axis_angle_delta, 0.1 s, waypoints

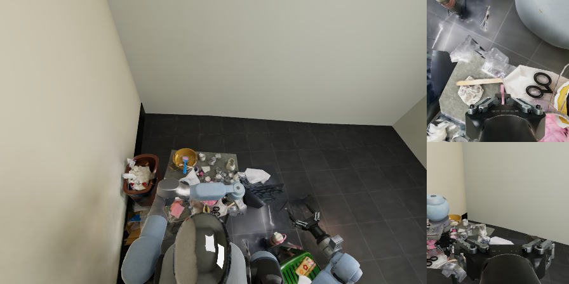R 304 -454 302, 90 35 -25, 37 -93 4, 103. L 424 -122 12, 15 10 -98, -53 85 1, 6. Camera -55 -10 1253, 62 -1 -78, 2 -100 3

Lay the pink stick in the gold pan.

left position: -0.4 -0.4 2.4; rotation: -0.34 -0.94 0.07 0.4; gripper: 0.0
